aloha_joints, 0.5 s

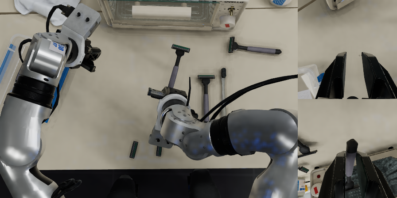R joints -116 -39 113 -30 -8 39 47, 296 -25 68, 52 5 -85, 24 95 20, 12. L joints -107 49 -88 43 -76 66 -33, 383 136 104, 27 -31 -91, -56 -82 11, 20. Camera 150 -6 842, 17 4 -99, -2 -100 -4
[-1.868, 0.852, -1.536, 0.744, -1.318, 1.147, -0.574, 0.24, -2.017, -0.677, 1.978, -0.519, -0.141, 0.687, 0.819, 0.15]

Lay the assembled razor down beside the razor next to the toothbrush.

[-1.848, 1.031, -1.668, 0.739, -1.178, 1.080, -0.742, 0.23, -2.024, -0.862, 2.011, -0.557, -0.157, 0.368, 0.727, 0.00]
